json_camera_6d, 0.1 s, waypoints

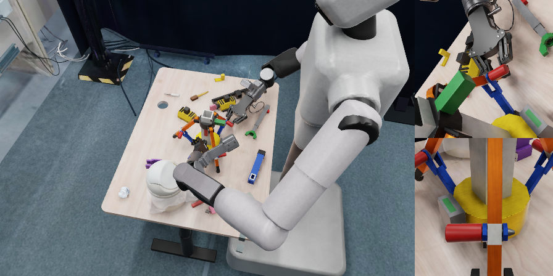R 95 -68 1389, -64 76 -12, -72 -54 43, 21. L -13 15 1224, 14 -38 92, 53 81 25, 0. Camera 1121, 0 -60 -80
{"right": {"position": [0.095, -0.068, 1.389], "rotation": [-0.258, -0.364, -0.895, -0.724, -0.541, 0.428], "gripper": 0.021}, "left": {"position": [-0.013, 0.015, 1.224], "rotation": [0.838, -0.449, -0.310, 0.528, 0.811, 0.253], "gripper": 0.000}}

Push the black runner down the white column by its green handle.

{"right": {"position": [0.095, -0.067, 1.389], "rotation": [-0.256, -0.363, -0.896, -0.725, -0.541, 0.426], "gripper": 0.021}, "left": {"position": [-0.014, 0.015, 1.228], "rotation": [0.874, -0.378, -0.306, 0.460, 0.847, 0.266], "gripper": 0.000}}
